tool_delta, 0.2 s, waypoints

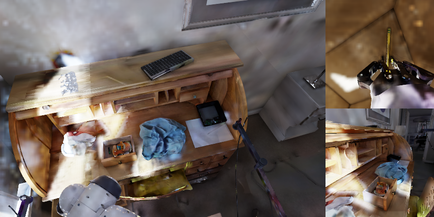R -439 1302 170, 4 100 4, -22 5 -97, 25. Camera 1334, 0 80 60, 100 -1 0

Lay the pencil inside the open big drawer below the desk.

R503500485500500500499
